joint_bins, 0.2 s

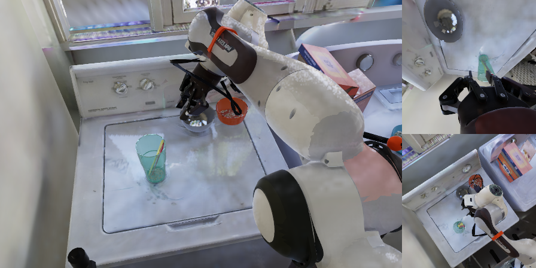R joints -2 23 4 -80 31 103 -105, 682 150 202, 0 52 -85, -99 -12 -7, 45. Camera 24 214 804, 67 -12 -73, -18 -98 0

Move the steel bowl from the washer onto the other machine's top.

137 129 121 125 104 144 140 133
